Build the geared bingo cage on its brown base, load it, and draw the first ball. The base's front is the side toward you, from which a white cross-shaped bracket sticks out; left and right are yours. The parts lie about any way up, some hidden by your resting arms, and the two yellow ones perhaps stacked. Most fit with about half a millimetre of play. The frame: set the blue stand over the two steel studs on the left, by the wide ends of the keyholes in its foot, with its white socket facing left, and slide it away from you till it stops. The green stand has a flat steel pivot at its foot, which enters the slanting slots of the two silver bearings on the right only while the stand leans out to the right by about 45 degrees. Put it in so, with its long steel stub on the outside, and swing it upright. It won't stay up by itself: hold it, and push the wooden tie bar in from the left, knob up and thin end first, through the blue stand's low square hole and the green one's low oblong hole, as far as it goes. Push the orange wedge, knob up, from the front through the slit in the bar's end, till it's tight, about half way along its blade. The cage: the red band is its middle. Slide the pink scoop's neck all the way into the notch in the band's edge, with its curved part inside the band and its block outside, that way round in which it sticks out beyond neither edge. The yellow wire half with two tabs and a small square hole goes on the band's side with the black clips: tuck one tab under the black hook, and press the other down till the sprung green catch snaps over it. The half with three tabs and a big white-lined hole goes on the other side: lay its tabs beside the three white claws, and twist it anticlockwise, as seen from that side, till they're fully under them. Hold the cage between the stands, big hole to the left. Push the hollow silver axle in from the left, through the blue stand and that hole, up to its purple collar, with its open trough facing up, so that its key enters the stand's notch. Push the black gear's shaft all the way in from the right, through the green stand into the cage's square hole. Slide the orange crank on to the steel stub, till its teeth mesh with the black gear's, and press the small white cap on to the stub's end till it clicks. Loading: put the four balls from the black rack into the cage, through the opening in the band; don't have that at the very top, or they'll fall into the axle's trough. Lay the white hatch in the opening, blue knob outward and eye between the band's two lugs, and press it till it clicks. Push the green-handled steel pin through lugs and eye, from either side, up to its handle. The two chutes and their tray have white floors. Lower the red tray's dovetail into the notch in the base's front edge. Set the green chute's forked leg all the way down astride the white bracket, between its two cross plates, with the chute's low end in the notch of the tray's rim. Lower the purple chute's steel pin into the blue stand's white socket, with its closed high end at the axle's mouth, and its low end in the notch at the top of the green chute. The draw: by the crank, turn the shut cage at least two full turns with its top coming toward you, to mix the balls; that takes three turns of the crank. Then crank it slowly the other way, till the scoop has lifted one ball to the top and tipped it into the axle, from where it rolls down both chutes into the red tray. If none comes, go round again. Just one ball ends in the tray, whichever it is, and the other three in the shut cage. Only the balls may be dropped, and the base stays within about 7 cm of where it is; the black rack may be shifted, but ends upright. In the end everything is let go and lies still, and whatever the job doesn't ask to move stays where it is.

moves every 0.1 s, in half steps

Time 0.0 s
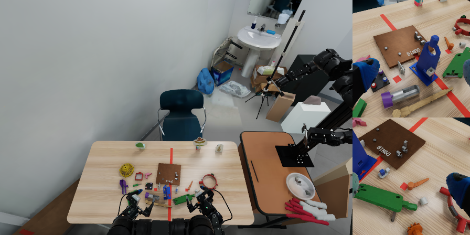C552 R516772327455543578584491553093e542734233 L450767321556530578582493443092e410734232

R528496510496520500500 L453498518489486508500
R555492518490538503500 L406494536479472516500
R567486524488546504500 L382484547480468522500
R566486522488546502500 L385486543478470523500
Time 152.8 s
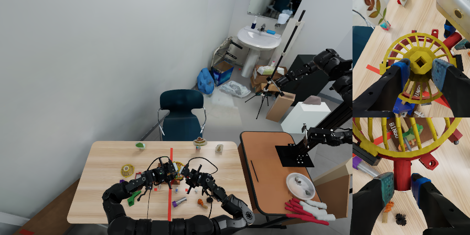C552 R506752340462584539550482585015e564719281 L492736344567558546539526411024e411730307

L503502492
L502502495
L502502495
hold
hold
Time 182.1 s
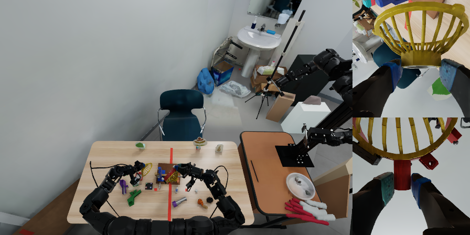C552 R488741351411522540455440434016e557732281 L439770363563565542432573489041e392722292

L594430484486532460490
R500494500 L597430487487532462490
R500496500 L596434485485532463490
L595434486483532464490
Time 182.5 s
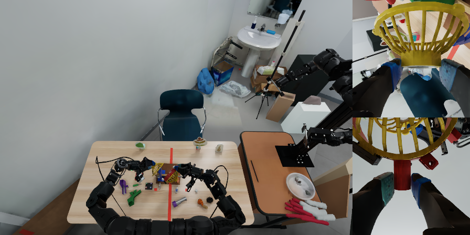C552 R488741351411522540455440434016e558731281 L459756359586548517453588493041e397723299

L585450480487524471490
Re510482506 L574468477491516480490
Re510480506 L542488480494510489490
L521496489497506495490
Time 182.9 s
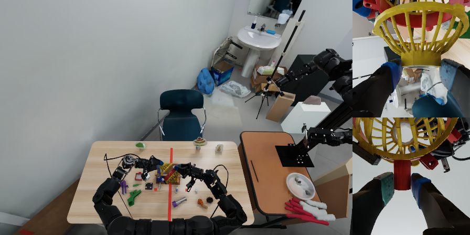C552 R488741350411523540455440434015e559729282 L470750356593537505464593493041e402725303

L505500497
L504502498
hold
hold
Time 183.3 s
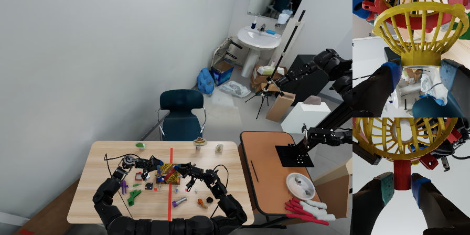C552 R488741351411522540455440434016e559729282 L470750356593537505464593493041e402725303

hold
hold
hold
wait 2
L505500497
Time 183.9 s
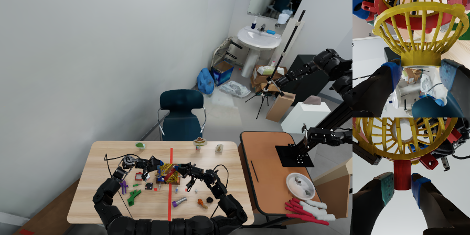C552 R488741351411522540455440434016e559729282 L471750356593537505464593493041e402725303

L510500493499500498490
L509502491
L507504492
L504502495
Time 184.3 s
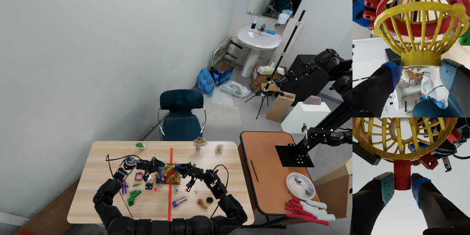C552 R488741351411522540455440434016e559729282 L473750354593536504465593492041e402726303

hold
hold
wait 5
L497502499
L495504498
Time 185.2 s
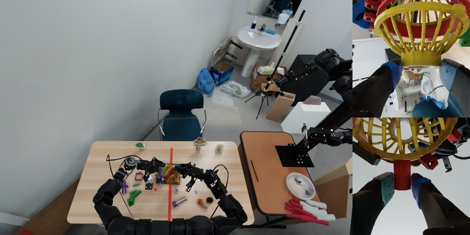C552 R488741351411522540455440434016e560729282 L473750353593535504465593492041e402726303

L495504498
L495504498497500499490
L496502500
hold
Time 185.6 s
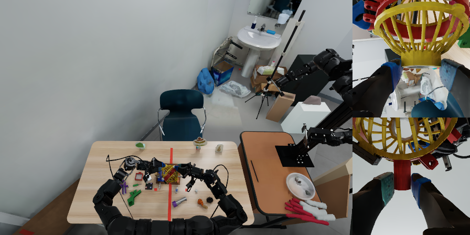C552 R488741351411522540455440434016e560729282 L473750353594535504465593491041e402726302

hold
hold
L499502498503500501490
L503504496
L503504496
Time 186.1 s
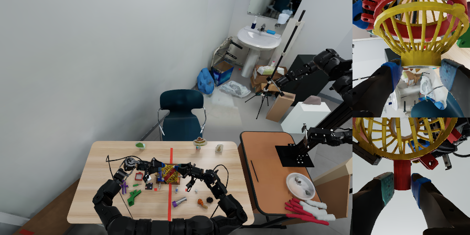C552 R488741351411522540455440434016e560729282 L473751353594535504465593491041e402726302

L506502494
L505502493
L505504493
L504502495
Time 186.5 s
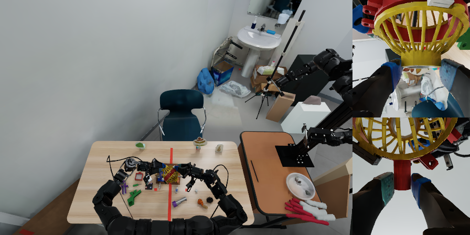C552 R488741351411522540455440434016e560729282 L474751352594535504466594492041e401726302

L504502495
hold
L501502497
hold
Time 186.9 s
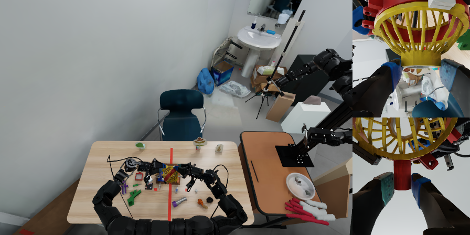C552 R488741350411522540455440434016e560729282 L474751352594535504466594492041e401726302

hold
hold
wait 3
L501500497489498510490
L501500497479494520490
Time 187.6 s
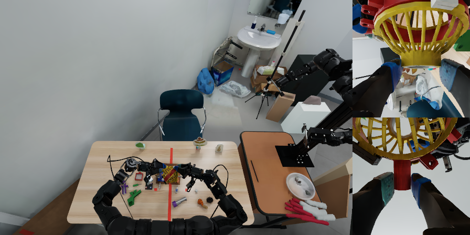C552 R488741350411523540455440434016e560729282 L474752351592540504461591486041e401726302

L504496498478494523490
L506494499480494522490
L504496500481494519490
L503500501483496518490
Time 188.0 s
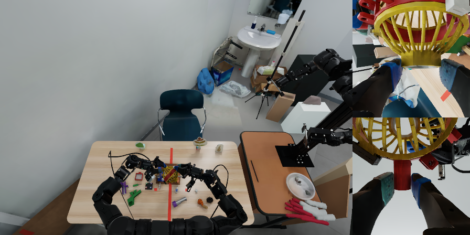C552 R488741350411522540456440434016e560729282 L474751351584554501449581471041e402723305

L503500501489498513490
L504498498492500506490
L504500498493500504490
L504502498495500503490e499484507
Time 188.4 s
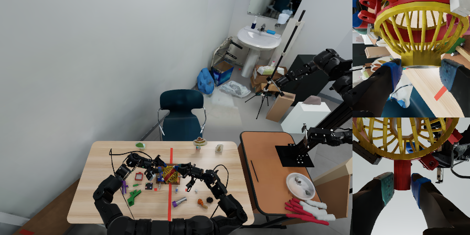C552 R488741351411522540455439434016e560729282 L474751351582557500446577467041e403721306

Le498486505
hold
hold
hold
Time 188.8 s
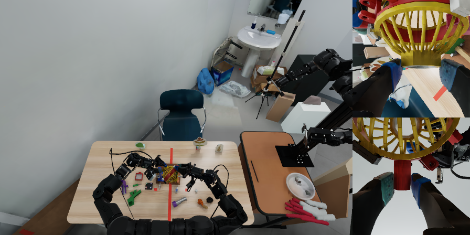C552 R488741351411522540455439434016e560729282 L474751351582557499446577467041e403719307

L500500500498500501520
L502500499498500501520
L502500499500500500517
L500496504
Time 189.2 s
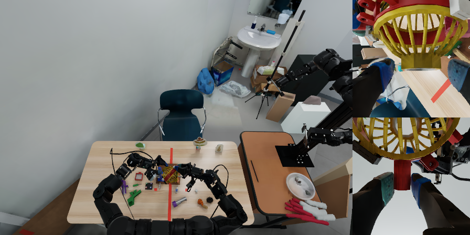C552 R488741350411523540455441433016e560729282 L474751351581558498445576465059e403719307

L497496504
L499496503
hold
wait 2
L476484501
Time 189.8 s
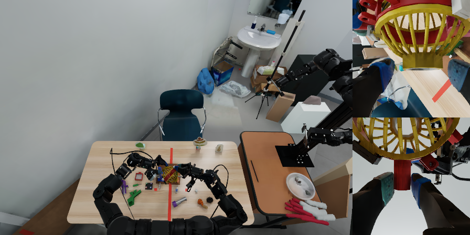C552 R488741350411522540455440434016e560729282 L474750351582558498445576466059e402719306

L454468502499498498500
L433484497487472489500
L430508487473448478500
R529516491481520515490 L430536474462440475515
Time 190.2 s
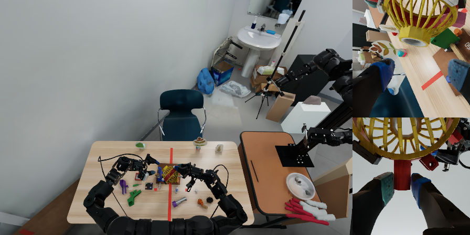C552 R489740350411520542455438436015e560728280 L462748351587548513466576445062e394719296

R558534481462540531490 L438542469461442473515
R573554471452548534490e535452429 L442542472462442475509e460484419
R570554470452548534490e528446442 L442542472462442475500e464470428
R561552474452546532490 L441544470463442477500
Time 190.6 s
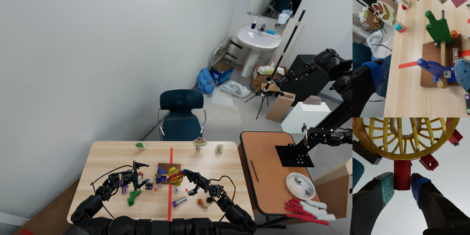C552 R502748347425516565460412475015e565721270 L450754347584536540511561422074e386717281

R554552478450544533490 L441546470462442475500
R546550485451544535490 L443546469462444475500
R542550489448542534490 L443546469462444475500
R537550492448540534490 L443544469461442473500
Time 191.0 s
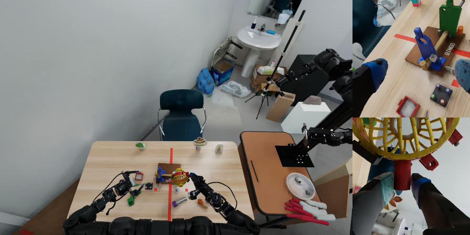C552 R511757346444525579484403520015e567716266 L437762343568534565556533424074e383711272

R535550493450540533490 L443544469461442473500
R533550494450540533490 L443544469462444475500
R532548497450542533490 L443542469462444475500
R533546498451542535490 L468524478478468484500
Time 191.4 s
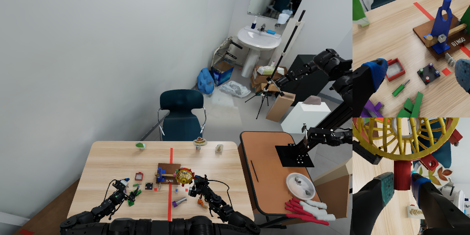C552 R519767346460544581520418554015e567717265 L426770339546542578585504448074e382706269

R535548497451540535490 L493508488494492497500
R543556500449540532490 L503498496
R549560503448542530490
R555562509450542529490
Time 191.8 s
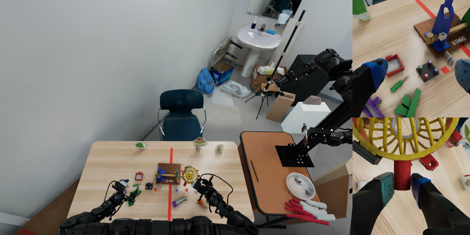C552 R527780345469566569555454569015e565721265 L425770338545542579586502449074e382706269

R558568512450542529490e479550511
R566576513449542527490e473556521
R568580514449542527490
R557578513462530518490
